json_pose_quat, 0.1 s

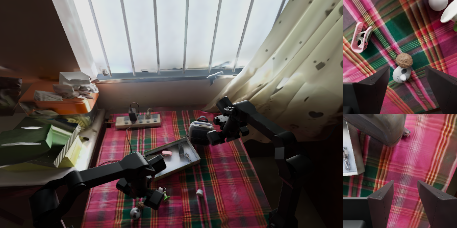R 373 -260 122, 12 4 -99, 27 -96 0, 35. L 151 131 61, -12 6 -99, -50 -86 1, 52. Camera -127 21 830, 70 -4 -71, -6 -100 0
{"right": {"position": [0.373, -0.260, 0.122], "rotation": [0.009, -0.989, -0.135, -0.063], "gripper": 0.035}, "left": {"position": [0.151, 0.131, 0.061], "rotation": [0.014, -0.963, 0.261, 0.065], "gripper": 0.052}}

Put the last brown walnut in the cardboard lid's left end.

{"right": {"rotation": [0.009, -0.989, -0.136, -0.062], "gripper": 0.034}, "left": {"position": [0.150, 0.132, 0.061], "rotation": [0.014, -0.962, 0.262, 0.069], "gripper": 0.051}}
